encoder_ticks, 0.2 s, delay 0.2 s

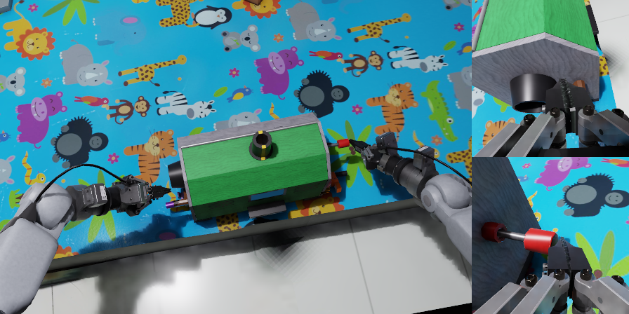R joints -53 38 -4 76 60 -8 -16, 565 -303 353, 72 40 -56, 34 -91 -23, 0. L joints 13 -32 46 -75 -30 -18 48, 493 183 417, 18 -75 -64, -97 -4 -24, 0. Camera 105 84 1605, 35 -6 -93, -17 -99 0
1448,2477,1997,2913,2735,1956,1867,0,2197,1681,2574,1197,1703,1845,2598,0

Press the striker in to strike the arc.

1448,2477,1997,2913,2735,1956,1867,0,2213,1677,2583,1204,1736,1839,2566,0
